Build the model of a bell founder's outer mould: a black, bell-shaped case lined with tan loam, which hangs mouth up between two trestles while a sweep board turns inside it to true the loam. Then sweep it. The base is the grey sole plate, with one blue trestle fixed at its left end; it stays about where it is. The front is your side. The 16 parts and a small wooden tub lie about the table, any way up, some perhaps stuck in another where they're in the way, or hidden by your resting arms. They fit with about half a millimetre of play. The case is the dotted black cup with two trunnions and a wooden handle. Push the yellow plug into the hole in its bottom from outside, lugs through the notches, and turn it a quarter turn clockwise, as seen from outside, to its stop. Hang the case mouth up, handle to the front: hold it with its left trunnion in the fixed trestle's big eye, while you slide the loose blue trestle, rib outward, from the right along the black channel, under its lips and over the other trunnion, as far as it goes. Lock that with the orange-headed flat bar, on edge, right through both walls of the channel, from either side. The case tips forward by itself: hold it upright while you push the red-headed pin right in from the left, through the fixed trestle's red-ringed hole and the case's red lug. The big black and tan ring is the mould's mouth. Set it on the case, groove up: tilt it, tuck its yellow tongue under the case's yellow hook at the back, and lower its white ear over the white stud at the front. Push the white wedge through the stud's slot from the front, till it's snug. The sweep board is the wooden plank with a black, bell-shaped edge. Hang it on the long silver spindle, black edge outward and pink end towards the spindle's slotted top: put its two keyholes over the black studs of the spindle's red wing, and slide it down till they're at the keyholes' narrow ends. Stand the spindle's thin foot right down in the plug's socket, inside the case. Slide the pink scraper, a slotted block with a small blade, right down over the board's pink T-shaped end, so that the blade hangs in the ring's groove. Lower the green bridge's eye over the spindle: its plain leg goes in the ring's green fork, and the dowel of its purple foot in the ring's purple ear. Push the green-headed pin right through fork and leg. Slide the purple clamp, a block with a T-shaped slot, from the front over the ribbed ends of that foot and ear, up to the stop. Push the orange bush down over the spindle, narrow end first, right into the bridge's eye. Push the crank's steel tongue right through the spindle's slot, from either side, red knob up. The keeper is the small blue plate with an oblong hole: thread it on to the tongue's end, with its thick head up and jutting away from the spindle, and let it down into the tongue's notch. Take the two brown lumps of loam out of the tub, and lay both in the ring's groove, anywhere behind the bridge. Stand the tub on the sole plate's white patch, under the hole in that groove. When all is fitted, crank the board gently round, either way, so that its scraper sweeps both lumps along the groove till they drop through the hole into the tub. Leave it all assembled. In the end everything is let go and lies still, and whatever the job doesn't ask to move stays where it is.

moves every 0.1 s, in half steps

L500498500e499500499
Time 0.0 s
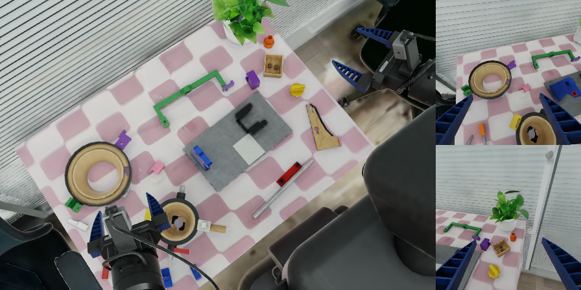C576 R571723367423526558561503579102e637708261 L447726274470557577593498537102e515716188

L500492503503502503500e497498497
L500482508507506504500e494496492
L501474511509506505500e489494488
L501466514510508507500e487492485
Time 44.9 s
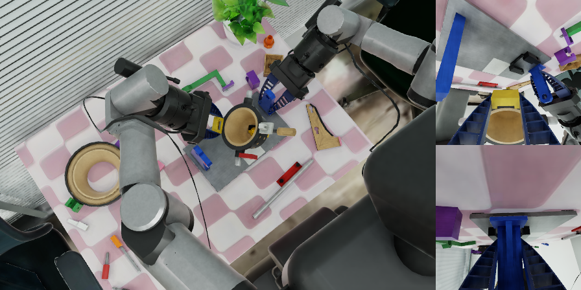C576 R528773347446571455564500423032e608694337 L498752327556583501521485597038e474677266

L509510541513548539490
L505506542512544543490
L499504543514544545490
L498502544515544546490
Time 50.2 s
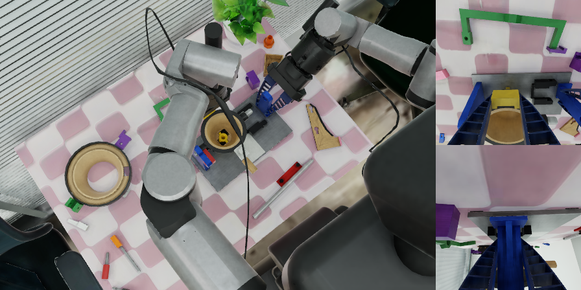C576 R526773345446571455564500423032e607695337 L490754335499600500577500564038e480668274

R489502488
R497504494
R501504499
R503504500
R503504500
R503504500
R503504500
R501504501
R503504503
R503504503
R501504501
R501504501
R503504500
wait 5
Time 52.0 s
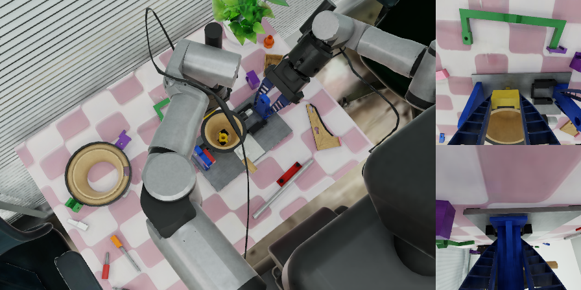C576 R525773344446571455564500423032e607695336 L490754335499600500577500564038e480668274

hold
hold
R500502503
hold
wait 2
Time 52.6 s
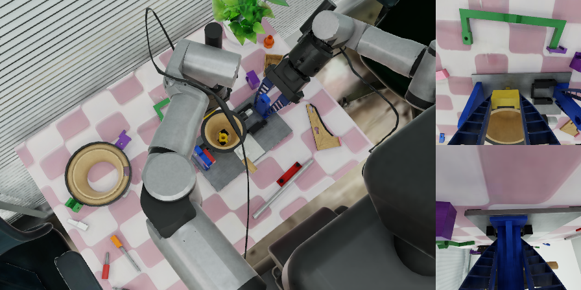C576 R525773344446571455564500423032e607695336 L490754335499600500577500564038e480668274

hold
R498500496
R497500494
R495500493
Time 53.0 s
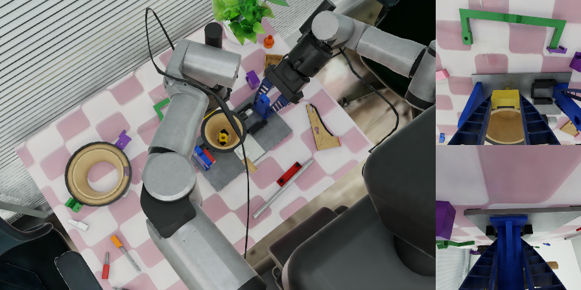C576 R524773344446571455564500423032e607695336 L490754335499600500577500564038e480668274

R494500492
R492500490
R493500493
R493500493
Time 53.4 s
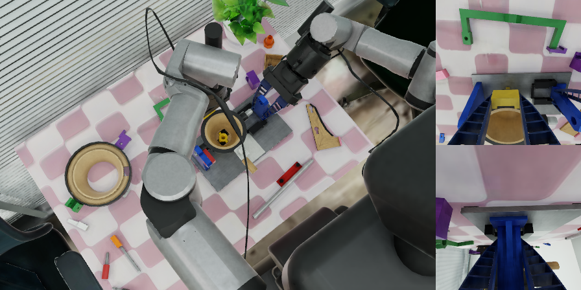C576 R523773343446571455564500423032e607696336 L490754335499600500577500564038e480668274

R493500493
R493500493
R493500493
R491500492
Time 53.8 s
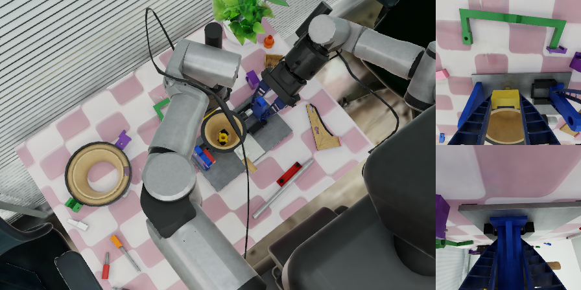C576 R522773342446571455564500423032e606696336 L490754335499600500577500564038e480668274

R491500492
R490500491
R490500491
R490500491
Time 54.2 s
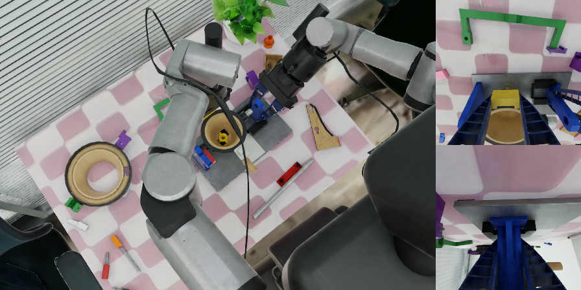C576 R520773340446571455564500423032e606696335 L490754335499600500577500564038e480668274

R490500491
R490500491
R490500491
R491500492
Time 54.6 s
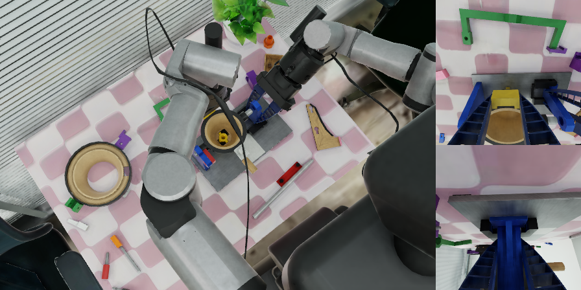C576 R519773339446571455564500423032e605697335 L490754335499600500577500564038e480668274

R493500493
R493500493
R493500493
R491500492
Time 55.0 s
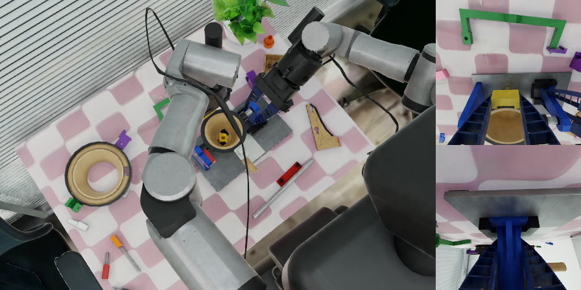C576 R518773338446571455564500423032e605697335 L490754335499600500577500564038e480668274

R493500493
R493500493
R493500493
R493500493
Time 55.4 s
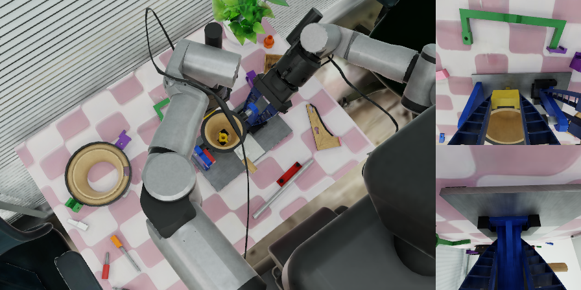C576 R517773338446571455564500423032e605697335 L490754335499600500577500564038e480668274

R490500491
R487500488
R500500500
R500500500
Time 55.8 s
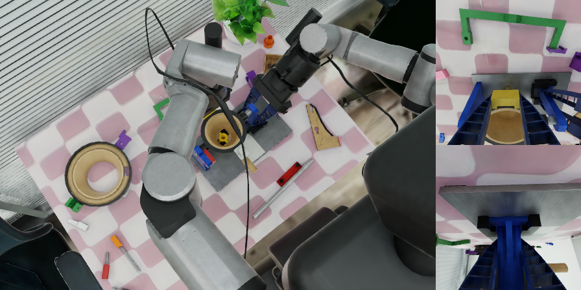C576 R517773337446571455564500423032e604697335 L490754335499600500577500564038e480668274

hold
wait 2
R497500497
R494500495
R493500493
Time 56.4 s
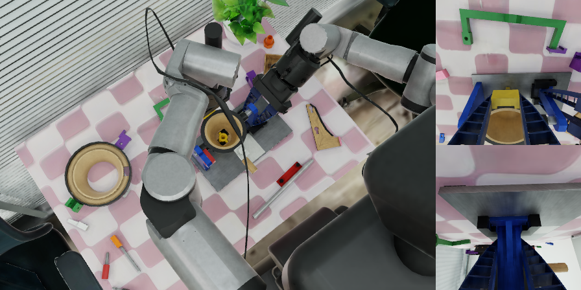C576 R517773337446571455564500423032e604697335 L490754335499600500577500564038e480668274

R488500492
R485500489
R500500500
R500500500
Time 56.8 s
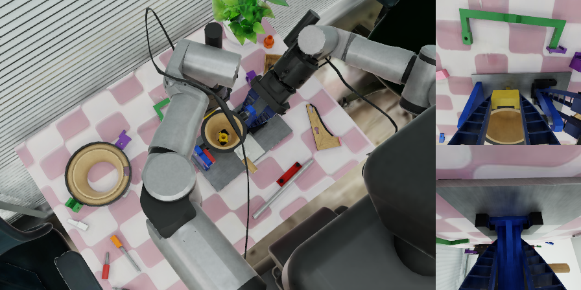C576 R515773336446571455564500423032e604697334 L490754335499600500577500564038e480668274

hold
hold
hold
R499500499
R494502497
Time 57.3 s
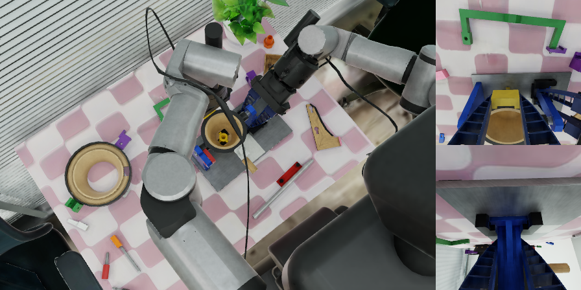C576 R515773336446571455564500423032e604697334 L490754335499600500577500564038e480668274

R491502495
R490502493
R490502493
R491502495
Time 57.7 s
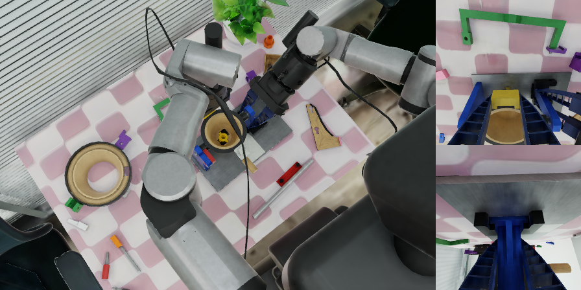C576 R515773336446571455564500423032e603697334 L490754335499600501577500564038e480668274

R500500500
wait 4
R499500499
R494502497
R493502496
R491500495
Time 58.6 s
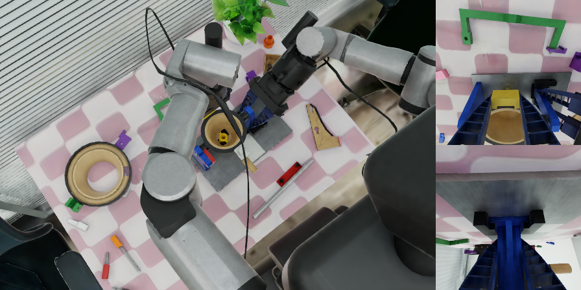C576 R514773335446571455564500423032e603698334 L490754335499600500577500564038e480668274

R500500500
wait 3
R501500501
R503500503
R504500504
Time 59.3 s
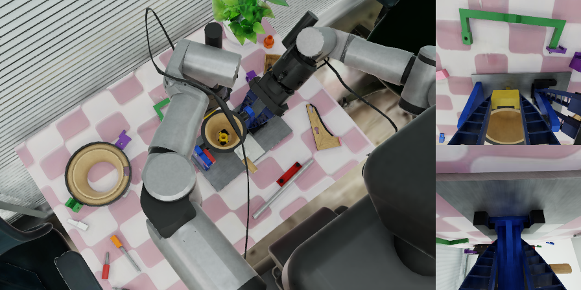C576 R514773335446571455564500423032e603698334 L490754335499600500577500564038e480668274

R506500505
R506500505
R504500504
R504500504
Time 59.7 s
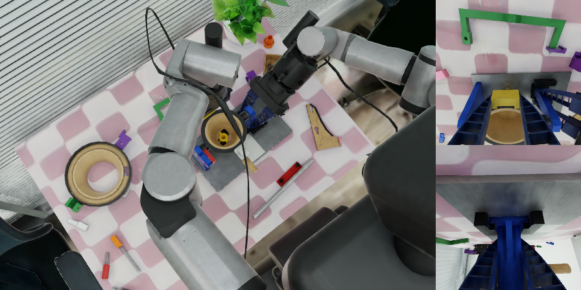C576 R515773336446571455564500423032e604698334 L490754335499600500577500564038e480668274

hold
hold
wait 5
R494500497
R491500495499500499490
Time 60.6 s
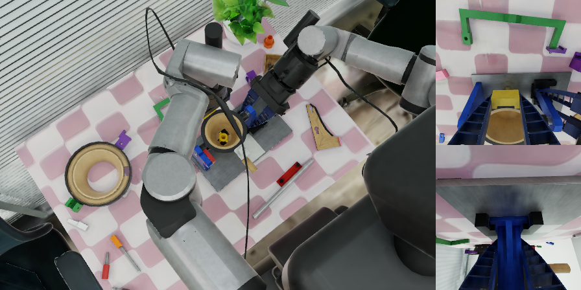C576 R515773336446571455564500423032e604697334 L490754335499600501577500564038e480668274

R490500493
R488498492
R485498489
R500500500
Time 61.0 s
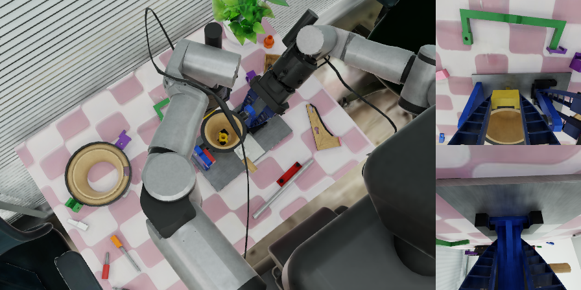C576 R515773336447572455564499423032e603697334 L490754335499600501577500564038e480668274

R500500500500500500490
hold
hold
hold
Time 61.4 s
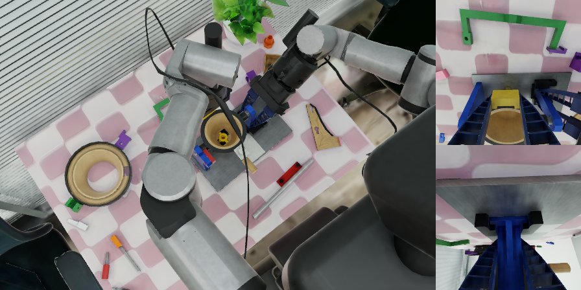C576 R515773336447572455564499423032e603697334 L490754335499600500577500564038e480668274

R500500500
R503500503
R504500504
R504500504
R503500503
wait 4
R499500499
R497502494
R494502492
